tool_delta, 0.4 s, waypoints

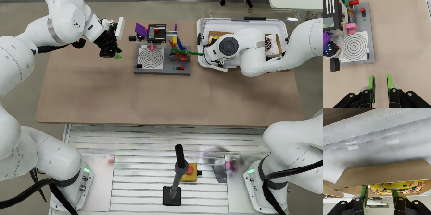R 311 1015 808, 19 75 63, -96 0 29, 47. L -180 849 631, 42 91 -2, -10 3 -99, 26. Camera 1051, 0 91 42, 100 0 0

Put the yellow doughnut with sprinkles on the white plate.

R500500500501500499460 L500500500500500500499
